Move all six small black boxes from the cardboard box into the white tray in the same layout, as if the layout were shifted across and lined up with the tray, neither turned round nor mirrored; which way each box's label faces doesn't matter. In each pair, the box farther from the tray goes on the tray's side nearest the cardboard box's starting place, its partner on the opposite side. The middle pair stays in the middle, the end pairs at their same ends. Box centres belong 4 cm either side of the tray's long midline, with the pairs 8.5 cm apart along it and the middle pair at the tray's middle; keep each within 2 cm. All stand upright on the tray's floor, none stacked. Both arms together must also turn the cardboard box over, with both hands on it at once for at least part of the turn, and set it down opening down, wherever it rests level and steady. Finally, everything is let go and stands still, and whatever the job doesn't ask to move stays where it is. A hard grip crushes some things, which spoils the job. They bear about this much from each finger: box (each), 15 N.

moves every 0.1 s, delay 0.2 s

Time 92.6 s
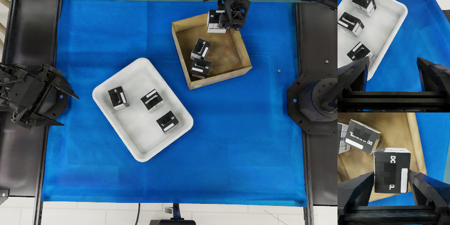C579 R539686358475597498497501600047 L439665285562572469455500411070

R459496479501489502500
R470496486501492502500
R470496485501492502500
R466496484501492502500
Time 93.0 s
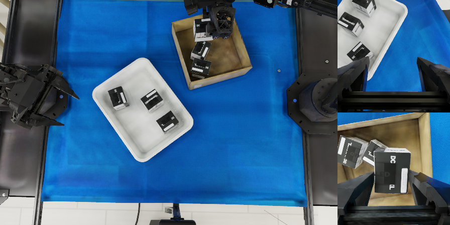C579 R528687351476597495486502599047 L439665285562572469455500411070

R459496479502490503500
R469495483502492503500
R469495483501492503500
R466495484501491502500
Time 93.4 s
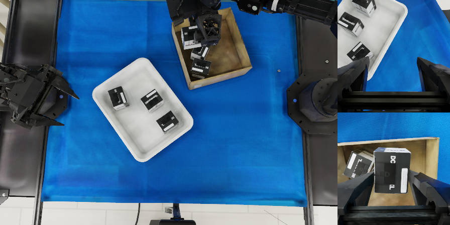C579 R519687345476597493478501597047 L439665285562572469455500411070

R459496479501489502500
R456495474501488503500
R457495474501488503500
R457494476501488503500
